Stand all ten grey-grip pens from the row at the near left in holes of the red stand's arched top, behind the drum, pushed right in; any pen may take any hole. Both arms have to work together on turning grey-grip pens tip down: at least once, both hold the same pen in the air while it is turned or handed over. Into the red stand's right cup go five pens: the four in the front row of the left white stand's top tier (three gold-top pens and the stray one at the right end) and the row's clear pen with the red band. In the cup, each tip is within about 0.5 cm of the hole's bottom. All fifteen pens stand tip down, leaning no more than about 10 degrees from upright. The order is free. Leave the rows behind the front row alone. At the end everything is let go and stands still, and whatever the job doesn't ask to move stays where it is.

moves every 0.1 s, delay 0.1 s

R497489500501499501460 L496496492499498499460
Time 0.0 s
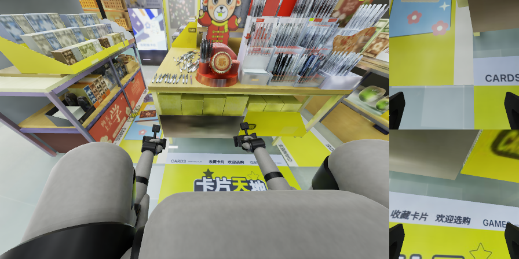C545 R582656386512566574597477504089e574603269 L438658381482567572597523502089e453603264

R495479498501497501460 L492492484498496497460
R492470498501496502460 L487488475497493495460
R492469496500495502463 L483491468496492495465
R490467497501495502479 L485490467496492495481
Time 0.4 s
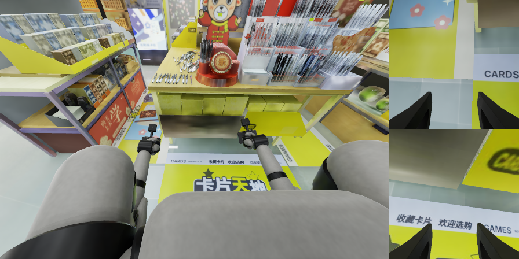C545 R579645387508564576598479507032e576603267 L435653375481570569598519508035e453605260

R491470495501495502492 L485490467496492495493e511509479
R491470495501495502500 L486490468496492495500e514509481
R493468496501495502500 L488490469497492494500
R496477497500496501500 L495494478498495495500
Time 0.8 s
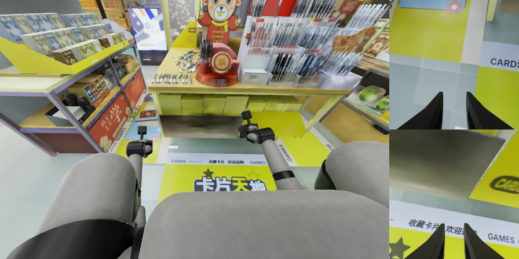C545 R574631386501562578597482513017e580602266 L427648362477574563597514518021e455608253

R495477497500496501500 L492493478497495495500
R493472497500496502500 L491491474496494494500
R491464498502495502500 L487487470497493494500
R495473500502496501500 L494492478498495495500
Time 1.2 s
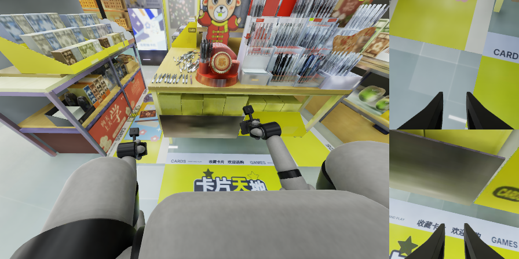C545 R571621384494562579597485519017e582601265 L422643352476578558596510526021e456609249

R492466498501495502500 L492485473497494494500
R488454496501494503500 L487475464496491492500
R485439498504492503500 L483464466497491494500
R485436500504492503500 L492465475498494494500
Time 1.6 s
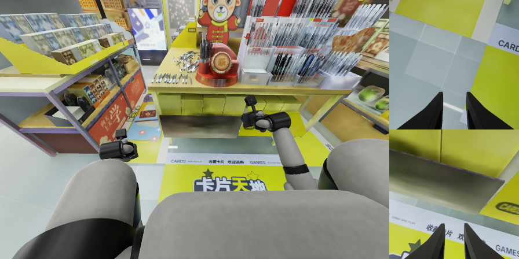C545 R566605383486559579596488526017e585598268 L416635340475582551593505536021e457609246

R485442498503492503500 L497464484499496495500
R484440498503492504500 L490459485502497499500e486476490
R492462498501495502500 L492470489497497500500
R492458498502495502500 L500473495499500499500
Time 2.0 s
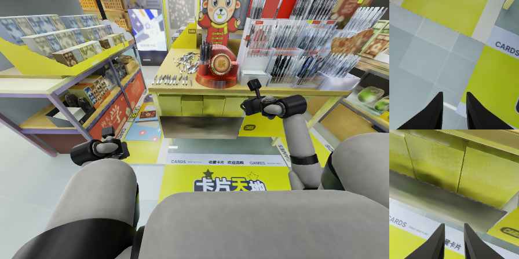C545 R564586382474554580593491536017e592594273 L418625332476583551591500542021e459607244

R494471498501497501500 L502478497497499498500
R490459497502495502500e509463499 L498471495499499500500
R494471499501497501500e511464495 L501479496497499499500
R493460499502496502500 L500471497
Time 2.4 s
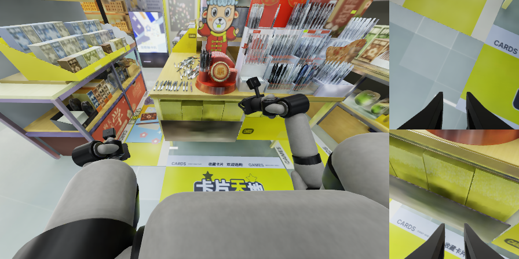C545 R559583383467552579591494542017e592591275 L417625334477584550591500542021e458606246

R490445499503494502500 L500464498501500500500
R492459498502495502500 L500471498499499499500
R492454499503495502500 L501469498500500499500
R495473498501497501500 L502478499498500499500
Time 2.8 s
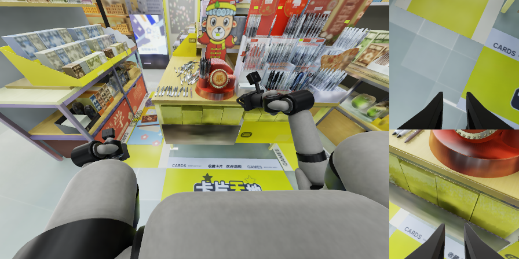C545 R549580381460548578587494548017e589592275 L411629330476584549590500544021e453609242

R491460498501496502500e508462501 L501470499
R487447498502494503500e509457507 L500463499501501500500
R492459499502496501500 L500471498499499499500
R494454501504496501500 L501468498
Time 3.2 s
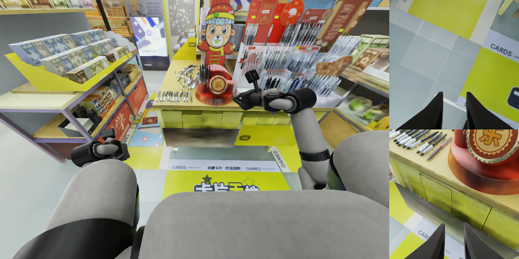C546 R549575380452545575584498555017e596590276 L416627331477584550590500543021e458608243

R489448498502494503500 L501464499501500500500
R491460498502495502500 L500470498498499499500
R492454499503495502500 L502469499500500500500
R494472498501496502500e507465495 L502478498497499499500
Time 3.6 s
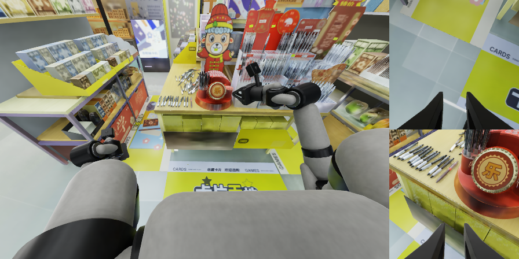C545 R545568379448540575581498558017e595586276 L414625332477583550591500542021e455607244

R491460498501495502500e507460501 L501471498497499499500
R489447498502494502500 L500463499501501500500
R492460499502496501500 L500470499499499499500
R490456498502495502500 L501469499500500499500
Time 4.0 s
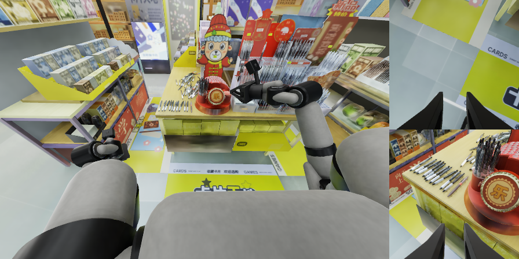C545 R542564379441536572577498563017e597585277 L416626333477583550591500541021e456607245

R493474498500497502500 L502478498497499499500
R490461498501495502500 L500470498
R486449498502493503500e505457507 L500463499501500500500
R491463499501495502500e507460500 L500470498499499499500
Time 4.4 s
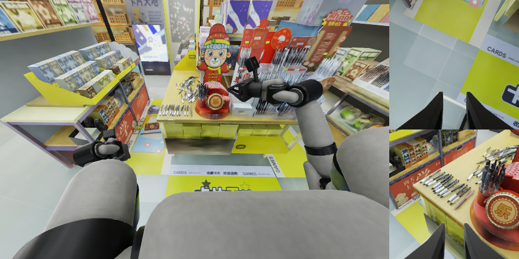C545 R538562376436533569573500568017e597585276 L415628331477584549591501542021e455608243

R491458499503496501500 L502467499
R492466498501496501500 L501463499501501500500
R495476499 L501471499498500499500
R494477499501497501500 L501469499500500499500
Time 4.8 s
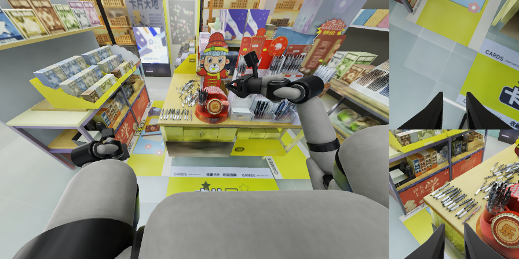C545 R536558377431529566569499572017e600583279 L416626333477583550591500542021e457608245

R497486500 L502478498497499498500
R498492500 L500482498
Re507480493 L501486498
Re508482494 L500487499
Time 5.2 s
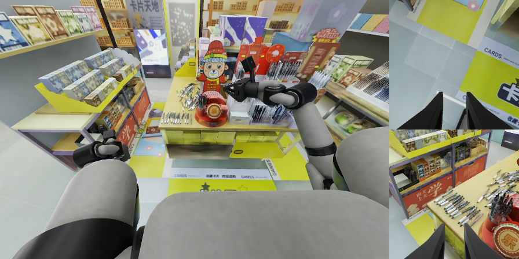C545 R534561378429528565567499574017e601584278 L417628333477585548591500542021e458607245

R502500501 L500489499e501493499
R502501501 L500491499
L500490499
L500492499
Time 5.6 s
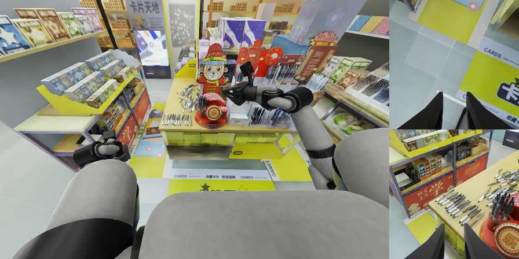C546 R534563374430528565568500573017e601581272 L416627330478585548591500542021e456606242

L500495499
Re505493499 L500498499
Re505494499
hold
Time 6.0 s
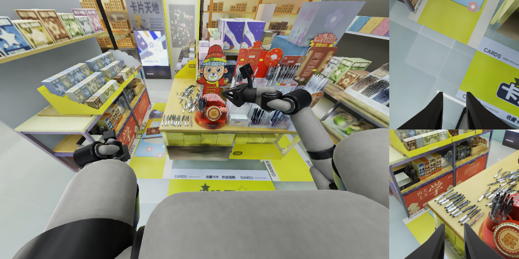C545 R535570377429529565567499574017e603585274 L417632333478585548591500542021e457610245

hold
hold
hold
hold
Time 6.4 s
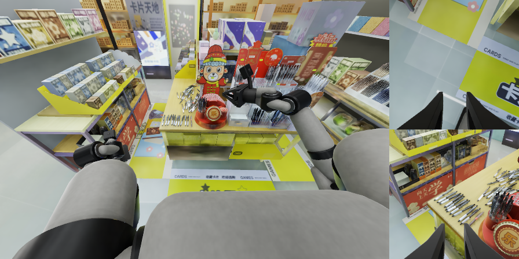C545 R535570377430529565568499574017e603585274 L417632333478585548591500542021e457610245

hold
B505501496
B510501493
B515502490
B518503489
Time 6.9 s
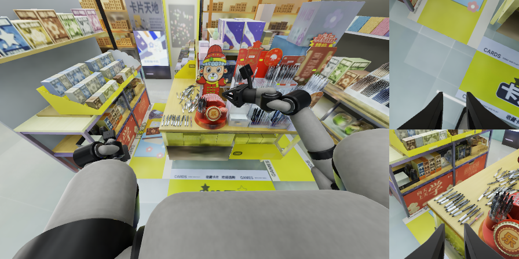C545 R535570378430529565568499574017e604585274 L417632334478585548591500542021e457610246

B519504488
B519504488
B519504489
B519504489
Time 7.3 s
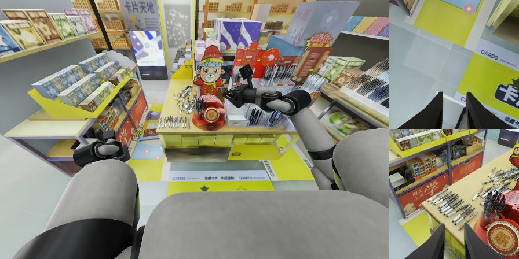C545 R536567378430529565568499574017e604582275 L418628334478585548591500542021e458607246

B519504489
B519504488
B519503488
B519503488
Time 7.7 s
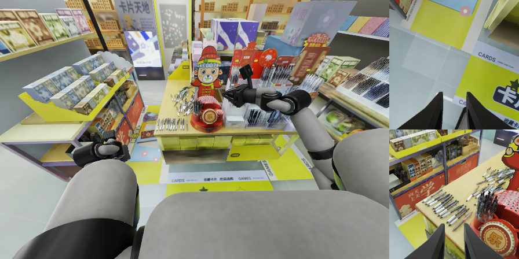C545 R534568376429529565568499574017e602582273 L416629332478585548591500542021e456608244

B519503488
B519504488
B519504489
B519504489
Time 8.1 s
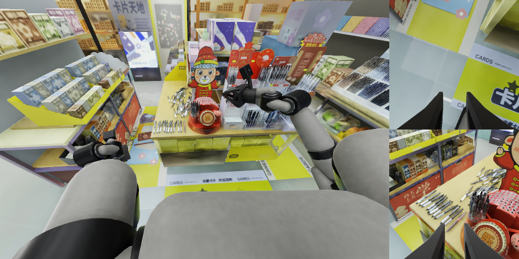C545 R535569375430529565568499573017e603584272 L416631332478585548591500541021e456609244

B519504489
B518504488
B518504488
B518504488
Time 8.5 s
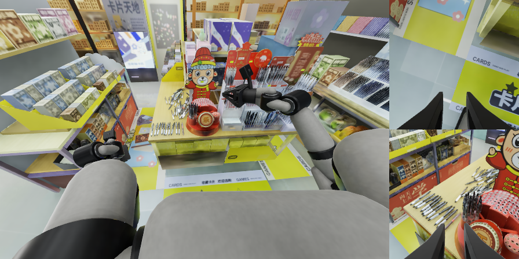C545 R533570377429529565567499574017e602585274 L415632332478585548591500542021e456610245

B519504488
B519504489
B519504489
B519503489
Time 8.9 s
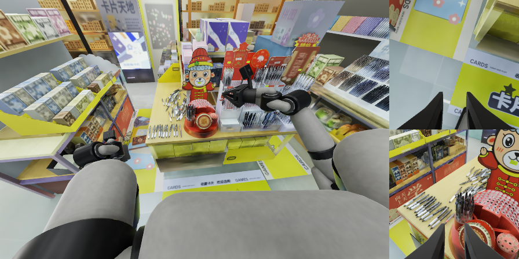C545 R530564377429529565567499574017e599579274 L412626332478585548591500542021e453604244

B519503489
B519503488
B519504488
B519504488
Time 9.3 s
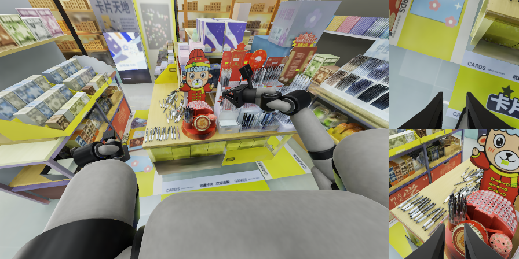C545 R535568379429529565567499574017e604583276 L417630334478585548591500543021e458608246

B519504488
B519504489
B519503489
B519503489
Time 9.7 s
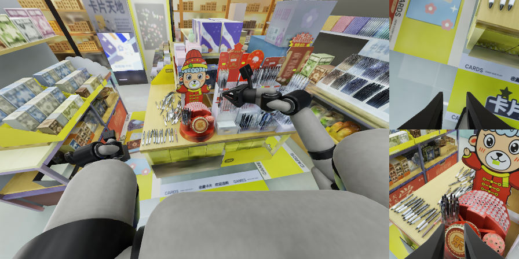C545 R533569380430529565568499574017e601583276 L415630335478585548591500542021e455609248

B519503488
B519503488
B519503488
B519503488
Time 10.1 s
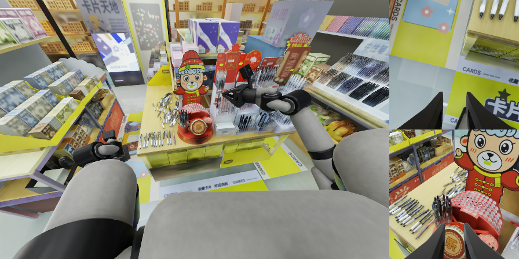C545 R533568376429529565567499574017e602583273 L415630331478585548591500542021e456609244

B519503489
B519503489
B519502488
B519502488
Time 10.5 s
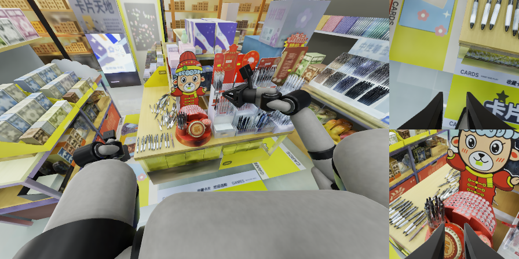C545 R534569375431529566569499572017e601583271 L416630333479585548591500541021e455609245

B519502488
B519502489
B519502489
B519502488
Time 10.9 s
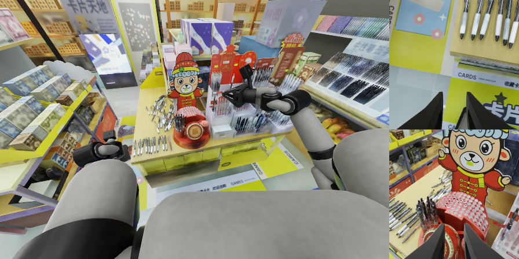C545 R534568375430529565568499574017e602583272 L416630331478585548591500542021e456608244

B519502488
B519502488
B519503489
B519503489
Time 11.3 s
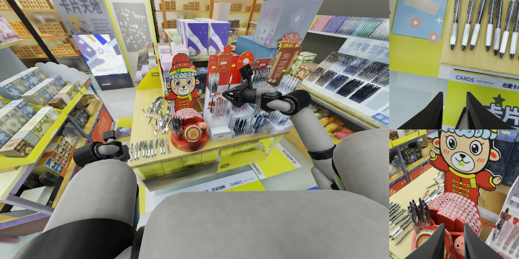C545 R534566375430529565568499573017e602581272 L416628332478585548591500542021e456606244

B519503488
B519502488
B519502488
B519502489
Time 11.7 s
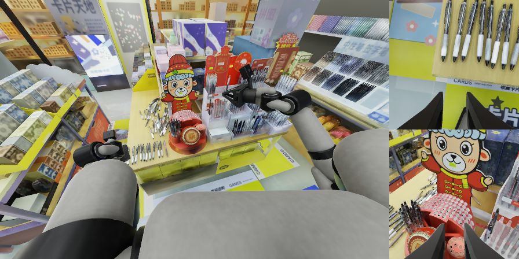C545 R533567376430529565568499574017e601582273 L415629332478585548591500542021e455607245

B519502489
B519502489
B519502488
B519502488
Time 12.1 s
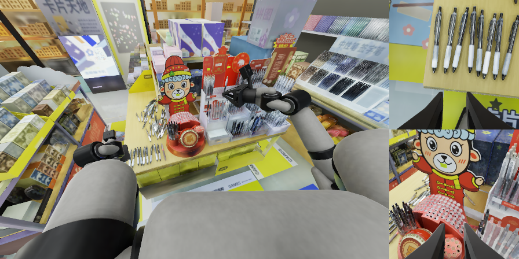C545 R532569376429529565567499574017e601584273 L414631332478585548591500542021e455609244

B519503488
B519503488
B519503488
B520502489
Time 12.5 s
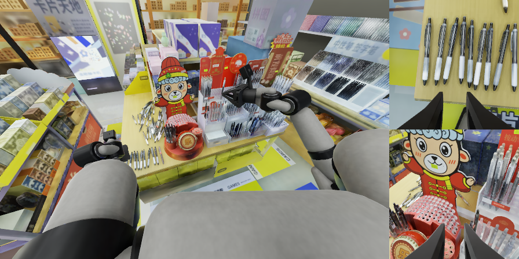C545 R533566377430529565568499573017e601581273 L415628333478585548591500541021e455606245

B520502489
B520502489
B519502488
B519502488
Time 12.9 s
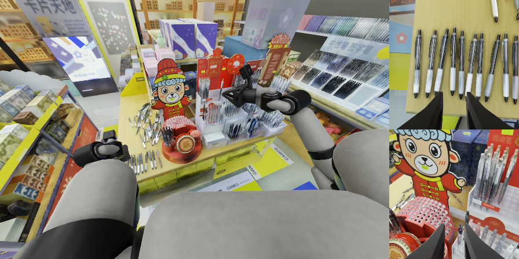C545 R536569375430529565568499573017e605583272 L418630331478585548591500542021e458609244

B519502488
B519502488
B519503488
B519503489
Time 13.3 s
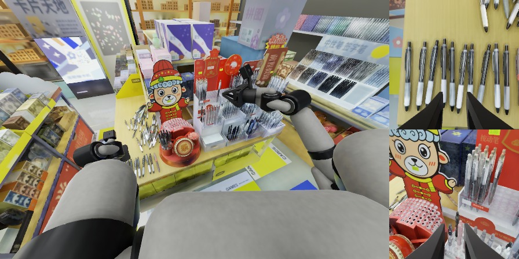C546 R536571371430529565568499573017e604586268 L417632328478585548591500541021e457611240

B514502492
B509501496
hold
hold
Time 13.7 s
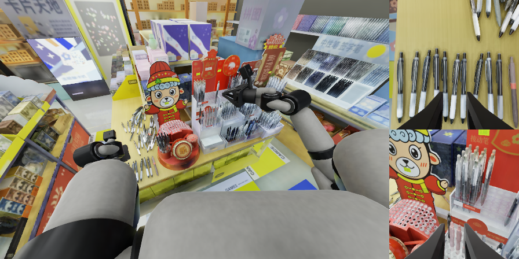C544 R533568376430529565568499574017e602583273 L415630332478585548591500542021e456608244

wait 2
L505504506
L509511511498500499500
L515518519497500498500
L514519523496500499500
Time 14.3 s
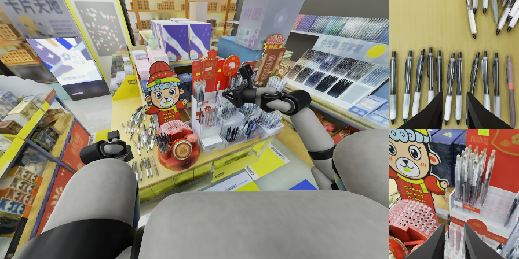C544 R533568376430529565568499574017e602583273 L417633334478587545591501542021e457608246

L515517522497500498500
L513517521497500498500
L515520522497500498500
L517521524496500498500e515496525
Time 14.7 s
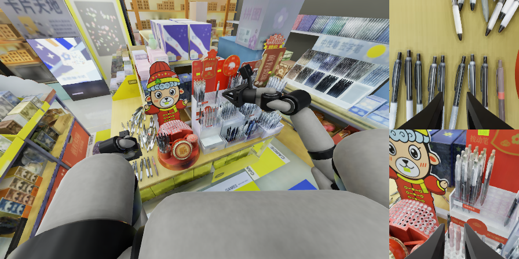C544 R533568376430529565568499574017e602583273 L423642342481590540591501542021e460608254

L515521524495500498500e515494529
L516520523495500497500
L514517520495500497500
L508512514497500498500
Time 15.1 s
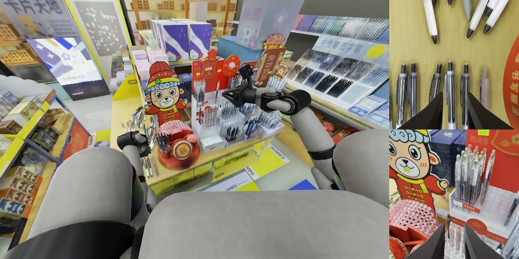C544 R533568376430529565568499574017e602583273 L429652349484593532591501542021e465606264

L502510510495500498500
L499511506494500498500e503490520
L499508505494500498500e505490520
L502506504495500497500
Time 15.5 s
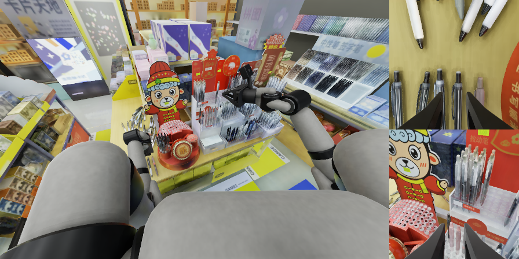C544 R533568376430529565568499574017e602583273 L430658352486596525591502542021e465603271

L503506504496500497500
L500503502497500498500
L499503501497500498500
L498504501496500498500
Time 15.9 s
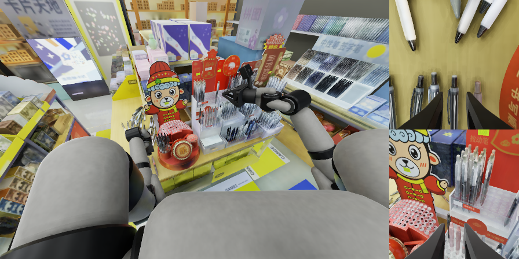C544 R533568376430529565568499574017e602583273 L431660354490597521591501541021e465601275

L498506500495500498500
L498503501497500499500e502493510
L497499501e503496506
L499498500
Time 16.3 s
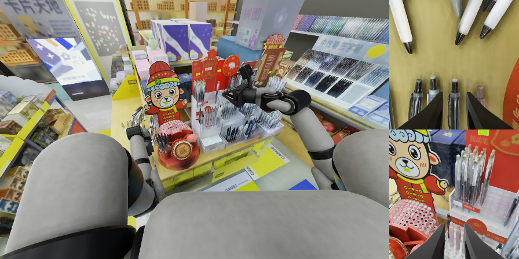C544 R533568376430529565568499574017e602583273 L429663353491598516591502542021e464599279

L504498501
L502498501
L501498500
L501498501
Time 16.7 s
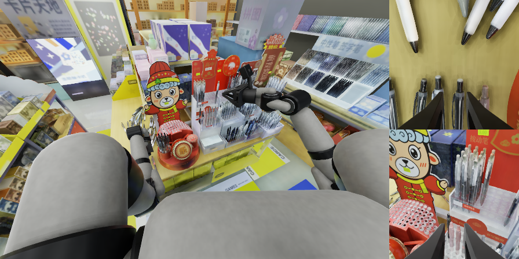C544 R533568376430529565568499574017e602583273 L429663353491598515591502542021e465599279

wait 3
L500499503
L500501506
L499501508
L497500509
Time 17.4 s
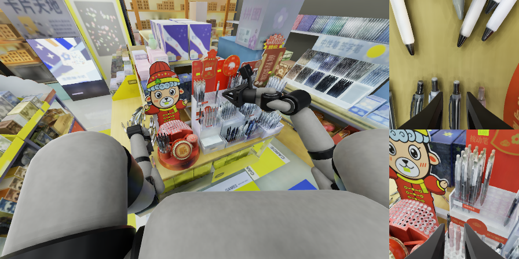C544 R533568376430529565568499574017e602583273 L430663354492599515591501541021e465598280

L497500507
L496500507
L496501508
L496501508
